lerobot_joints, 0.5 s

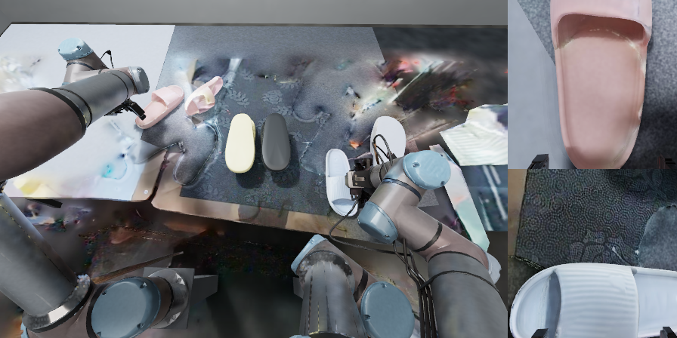R joints 51 -116 150 -137 -80 52, 340 -325 107, 27 0 -96, 96 1 27, 87. L joints 100 -56 87 -125 -94 -138, 662 512 72, 8 -5 -100, -52 -85 0, 87. Camera 78 3 764, 44 1 -90, 2 -100 0
{"right_j1.pos": 51.0, "right_j2.pos": -115.5, "right_j3.pos": 150.1, "right_j4.pos": -136.8, "right_j5.pos": -79.6, "right_j6.pos": 51.8, "right_grip.pos": 100, "left_j1.pos": 100.0, "left_j2.pos": -56.0, "left_j3.pos": 87.0, "left_j4.pos": -125.2, "left_j5.pos": -94.0, "left_j6.pos": -138.4, "left_grip.pos": 100}

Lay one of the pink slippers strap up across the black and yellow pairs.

{"right_j1.pos": 51.0, "right_j2.pos": -115.5, "right_j3.pos": 150.1, "right_j4.pos": -136.8, "right_j5.pos": -79.6, "right_j6.pos": 51.8, "right_grip.pos": 100, "left_j1.pos": 99.9, "left_j2.pos": -54.9, "left_j3.pos": 87.4, "left_j4.pos": -126.4, "left_j5.pos": -94.1, "left_j6.pos": -138.6, "left_grip.pos": 100}
